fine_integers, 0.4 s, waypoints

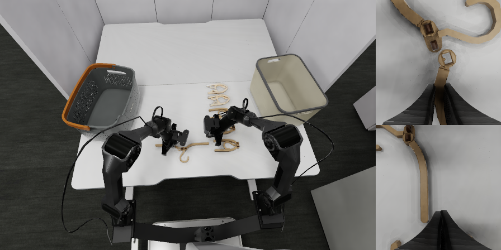R 325 -87 59, 1 45 -89, 100 -7 -2, 0. L 296 95 33, -2 -13 -99, -94 35 -3, 10. Camera -117 46 993, 48 -3 -88, -6 -100 0
32512,-8719,5910,-20313,-18811,-4597,0,29551,9519,3307,17345,-25079,1453,984

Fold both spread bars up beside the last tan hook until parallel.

32517,-8708,5923,-20309,-18817,-4596,0,29966,9451,3914,17547,-25016,1734,0
